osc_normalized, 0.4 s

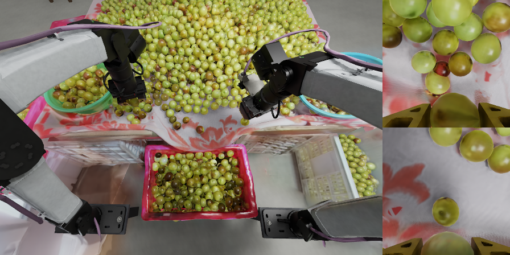R 337 -192 471, 22 5 -97, 44 -90 5, 32. L 364 209 485, 5 11 -99, 33 -94 -9, 31. Camera 55 -1 940, 42 2 -91, 2 -100 -2

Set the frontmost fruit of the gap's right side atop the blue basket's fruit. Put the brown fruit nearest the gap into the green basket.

[0.226, -0.651, 0.125, 0.076, -0.099, -0.087, 0.39, 0.234, 0.621, 0.068, -0.060, -0.101, 0.045, 0.40]
